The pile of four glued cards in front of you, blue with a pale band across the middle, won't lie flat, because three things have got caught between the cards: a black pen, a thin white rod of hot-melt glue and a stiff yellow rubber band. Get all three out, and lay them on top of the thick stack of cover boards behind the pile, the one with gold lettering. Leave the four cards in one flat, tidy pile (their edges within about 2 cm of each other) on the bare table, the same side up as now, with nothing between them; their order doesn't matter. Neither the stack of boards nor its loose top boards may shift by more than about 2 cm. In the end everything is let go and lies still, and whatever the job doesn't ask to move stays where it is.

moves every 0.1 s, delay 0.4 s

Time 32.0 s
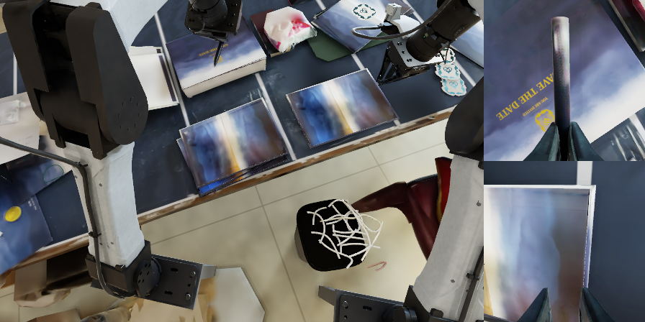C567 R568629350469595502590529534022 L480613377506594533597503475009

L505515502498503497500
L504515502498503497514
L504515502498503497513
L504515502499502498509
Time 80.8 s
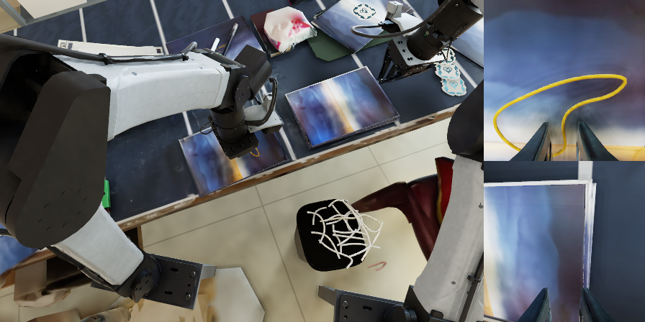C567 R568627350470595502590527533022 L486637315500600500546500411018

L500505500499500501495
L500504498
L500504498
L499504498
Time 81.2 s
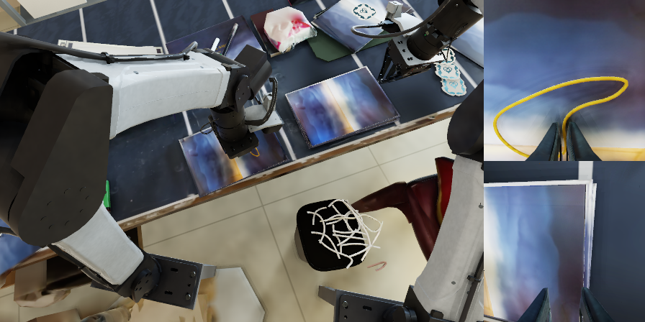C567 R568627350470595502590528533022 L486637315500600500545500411004

L500504499
L500498498499500500505
L500491499
L500478499
L500465500
L500466500
L500472499
L498479497
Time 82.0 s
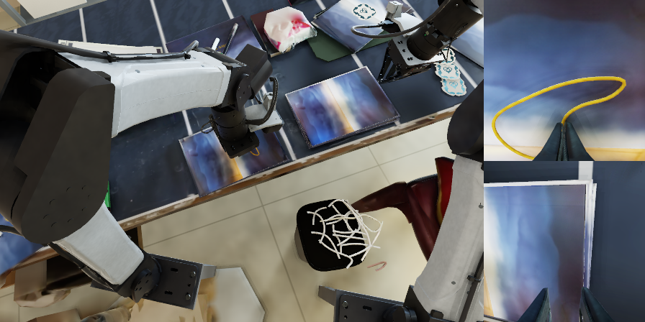C567 R568627350470595502590528533022 L486637315500600499545500411002

L499481497
L500481499
L501481500503500499500
L501483501503500499500
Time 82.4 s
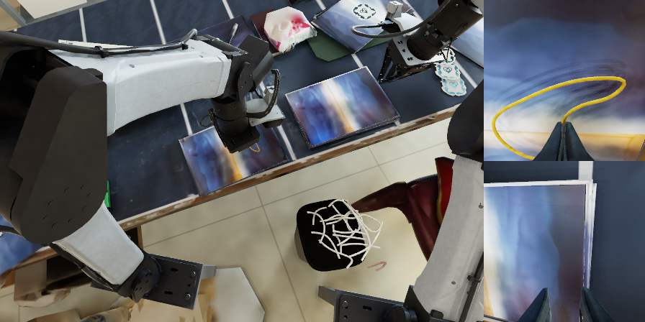C567 R568627350470595502590528533022 L486634315499600497546498411002

L502488502
L501495500
hold
hold
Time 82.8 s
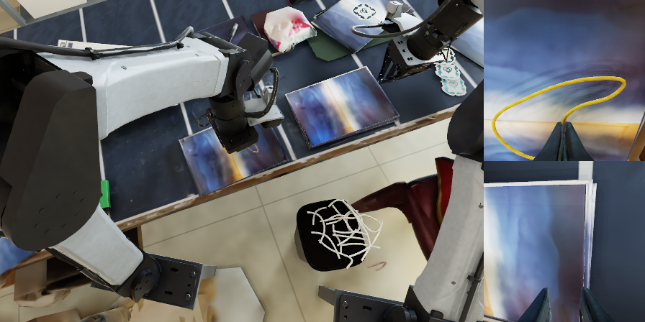C567 R568627350470595502590528533022 L486630315499600499546499411002

hold
hold
hold
hold
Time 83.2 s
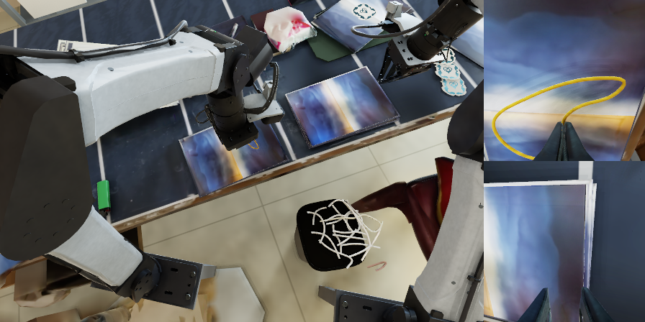C567 R568627350470595502590528533022 L486629315500600499546500411002

hold
L497494508501492499500
L494487515502484498500
L491478524503480498500
L487472531504478498500
L486472530503480498500
L483476530501480499500
L481481530499481500500
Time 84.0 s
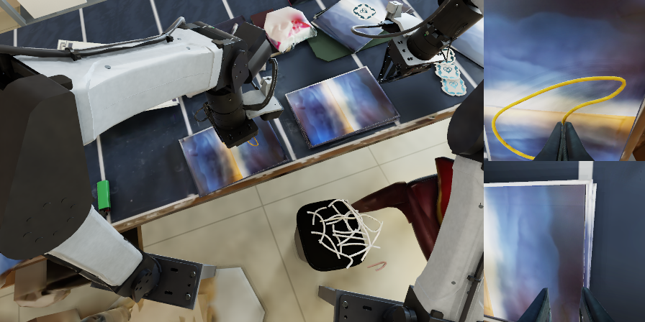C567 R568627350470595502590528533022 L485626319501600501554501416002

L481487530498482500500
L481497531497481500500
L480502532497481500500
L481504533498482500500
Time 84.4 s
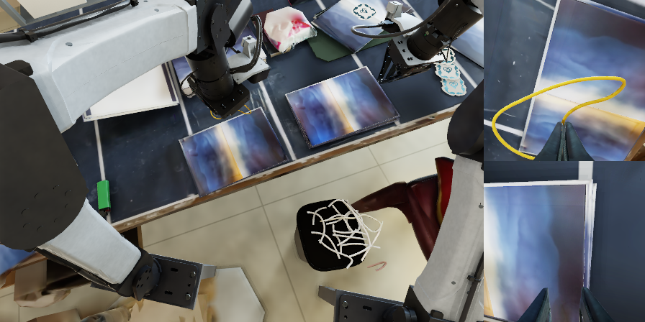C567 R568627350470595502590528533022 L481615330504600509570503428002

L481506536499482499500
L480508537499481499500
L481510537499482499500
L481512538499481499500
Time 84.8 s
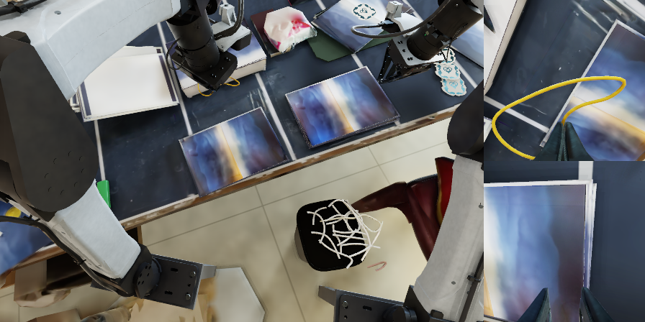C567 R568627350470595502590528533022 L475611342504599510582503442002

L481512538499481499500
L481511537499482499500
L480514538499481499500
L479517537499480499500
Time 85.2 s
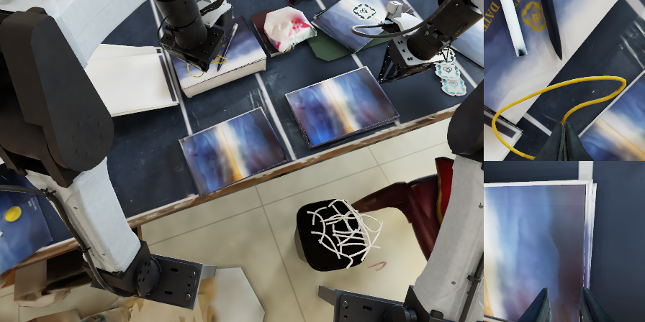C567 R568627350470595502590528533022 L470611354503599513591503458002

L480519533499481499500
L482526526499479499500
L485532521499476499500
L490532514499481499500
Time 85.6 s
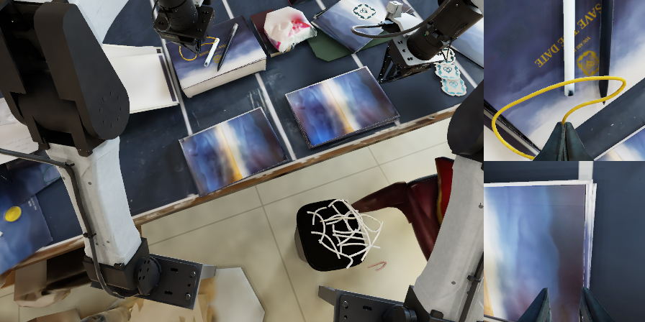C567 R568627350470595502590528533022 L464611367503599517597501475002

L494529512499488500500
L495521509500493500500
L495517507500496500500
L495516506500497500514
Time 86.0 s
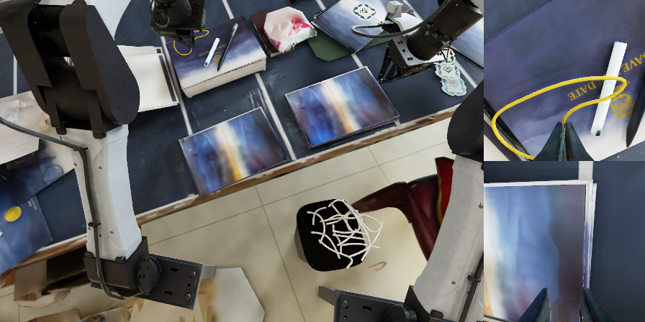C567 R568627350470595502590528533022 L460617373501599516600500494002

L495517504499498501513
L495517503498498501509
L495517502
L495516502
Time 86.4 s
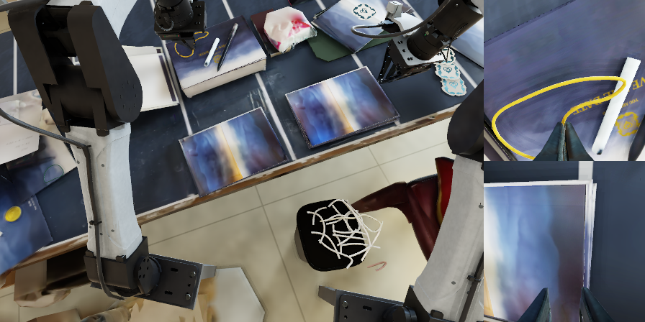C567 R568627350470595502590528533022 L460618375501598517600499498005

L496512501
L498501501
L500491500
R491500497500499499508 L501481495501500500516
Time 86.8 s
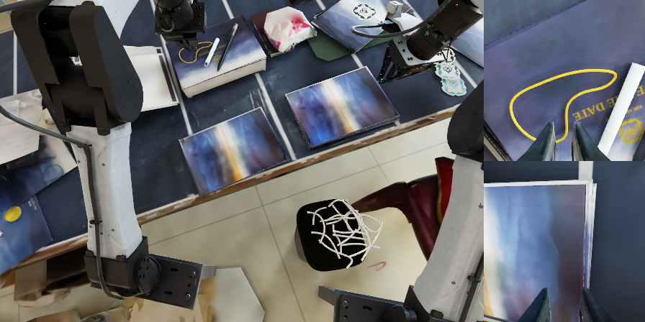C567 R568627350470595502590528533022 L460621375500599516600500500014

R482500493500499498508 L501473492501500500516
R472500488501499498505 L501474476500498499509
R464492489503499497500 L502473463500496498500
R465484495507499496500 L502471456501495497500
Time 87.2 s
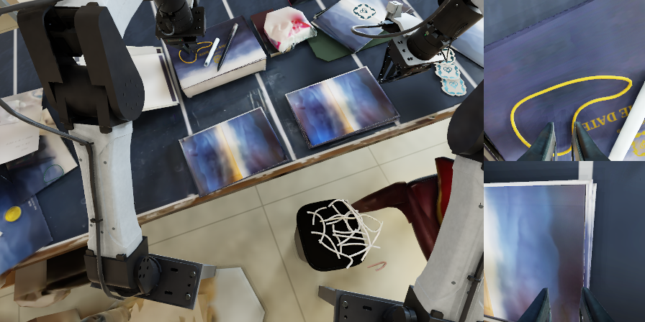C567 R568628350470595502590528533025 L459622376500599516600500500021

R467483498508501495500 L506470462505494495500
R468488495507502495500 L507476466507493495500
R470492493505502495500 L509483466506493494500
R469494493504502495500 L509486465504493494500
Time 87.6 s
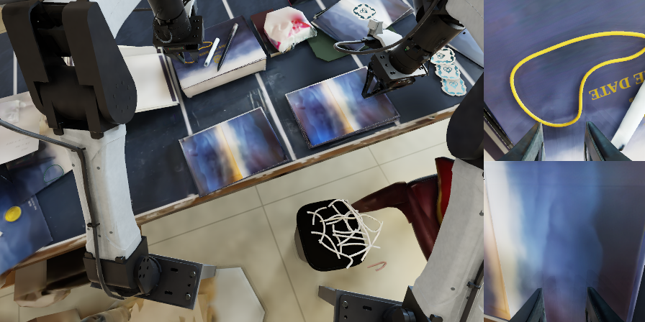C567 R557630343470595497589529535029 L457622363499600507600501504029

R469493493505502495500 L511486465504494494500
R470493492505502495500 L512486465504494494500
R469491491505502495500 L512487463504494494500
R468491492505503495500 L511488462504494494500
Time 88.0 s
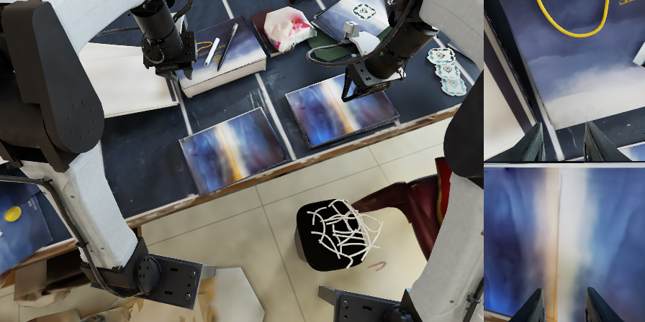C567 R546629339472596498589527537029 L456621350499600508599500513029

R470492493505503495500 L511489463504494494500
R469493491505503495500 L510490462503494493500
R469493491505503495500 L510491462503494493500
R470493491505503495500 L510492462502494494500
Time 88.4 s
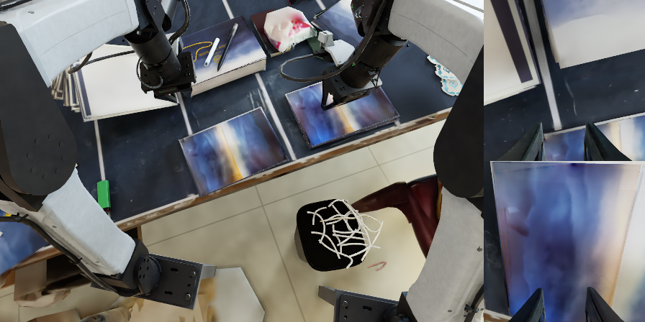C567 R534629335474597499589524539029 L456621337501600507598497520029

R469493491505503496500 L510495461502494494500
R470493491505503496500 L510498462502494494500
R472494491504503496500 L509500463502494494500
R482494495504504496500 L509497476502496495500
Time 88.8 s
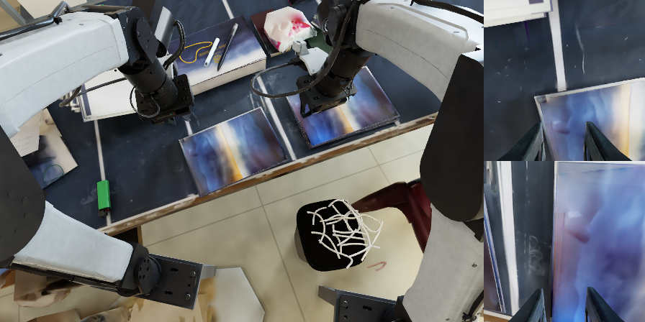C567 R523628331477597500589521541029 L457622323504600506596494527029

R486496497504504497500 L509502485502496495500
R489498498505504497500 L508506490502496495500
R489499497505503497500 L507510488501497495500
R488498497505502497500 L508507490502497495500
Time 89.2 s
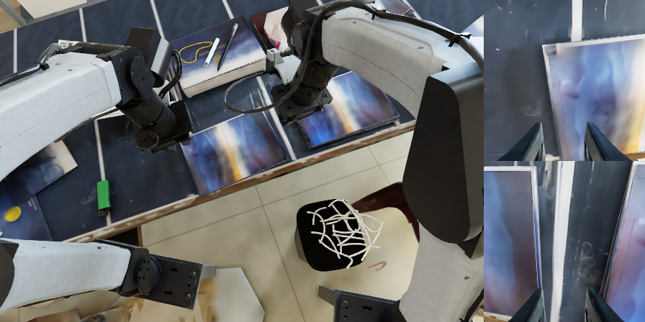C567 R512628327479598500589519542029 L457624311506600506594492534029

R489496499505502497500 L508502495503498495500
R493496501505502497500 L508500497503499496500
R497495502505502498500 L508497499503500496500
R499498502504502498500 L508498500503501497500
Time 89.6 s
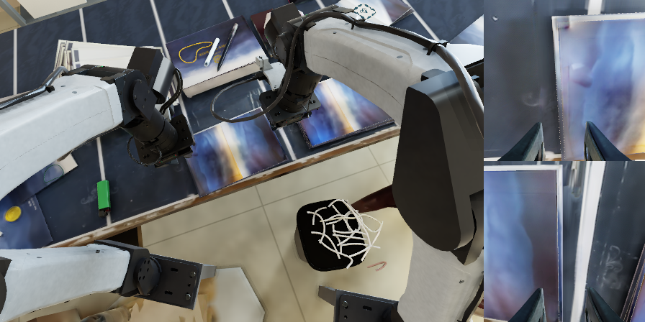C567 R508630324481598500589518541029 L457629306508600504592491538029

R500500502504502498500 L507499500503501497500
R500503501504502498500 L507501500503501497500
R500504501503502498500 L507502499502502497500
R500502501503502498500 L507500500502502497500
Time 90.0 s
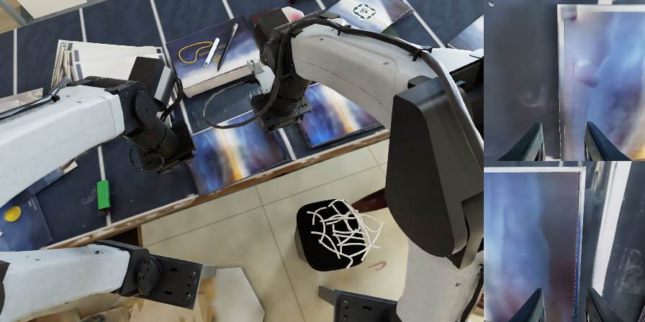C567 R505630324481598501589517541029 L458631306509599505591490541029

R501500502504502498500 L507497500502502498500
R501500502503502498500 L506497499501502498500
R502500501503501498500 L506496498
R501499502503501498500 L506496498
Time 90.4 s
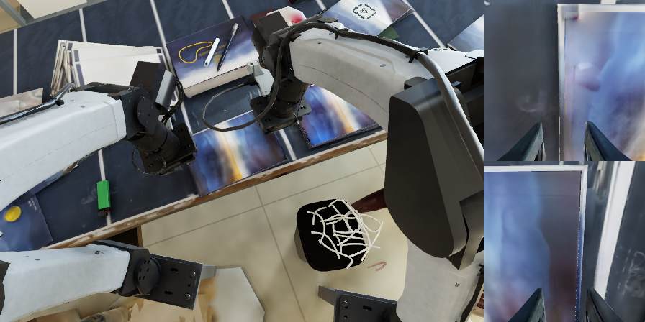C567 R505631324481598502590516541029 L458633306510599506591489541029

R501499502503501498500 L506497498
R501498501503501499500 L505497498
R501497501 L503497498
R501496501 L502497499
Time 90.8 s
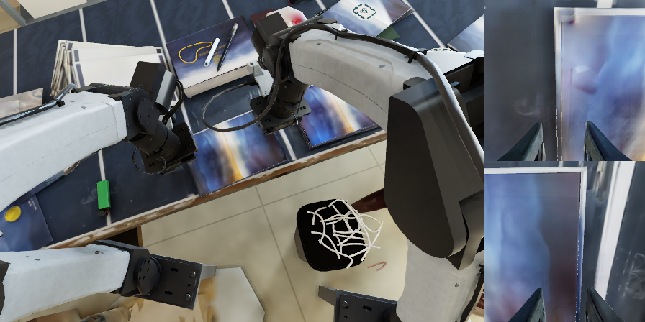C567 R505632324481598502590516541029 L458633306510599507591488541029

R500495503 L501497499
R500496502 L500498499
hold
hold
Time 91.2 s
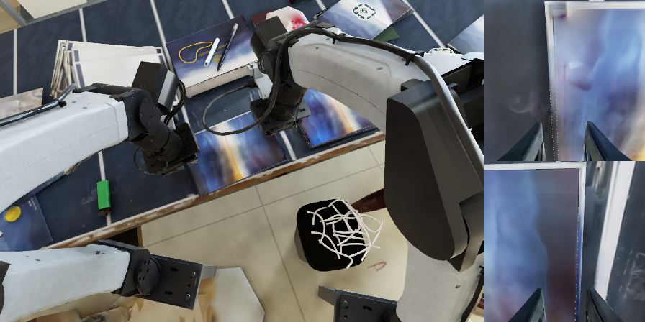C567 R505632324483598504590514540029 L460633306511599507591487540029

hold
hold
hold
R500507500 L500504501
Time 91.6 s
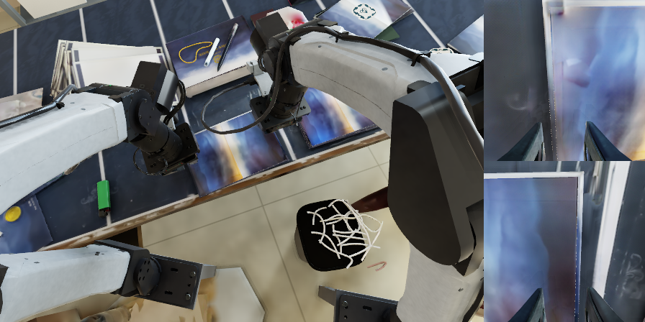C567 R505631324482598505590514540029 L460632306512599507591487539029

R500512500 L500509501
R500515500 L500512501
R500513501 L500511501
R500514501 L500511502
R500515501 L500512502
R500518500 L500514501
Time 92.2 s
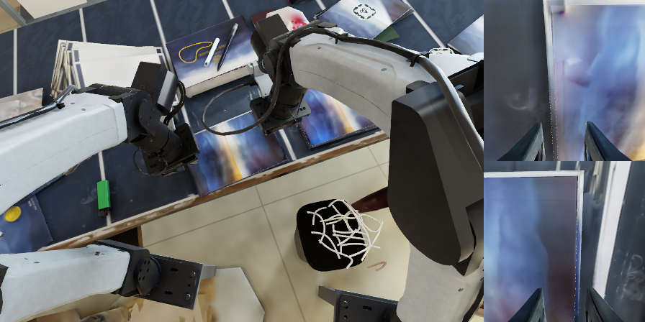C567 R505632324482598506590514541029 L460633305512599507591486539029

R500519500 L500515500
R501518500 L500512501
R501519499497500498500 L500510502
R501520498497500498500 L500509502
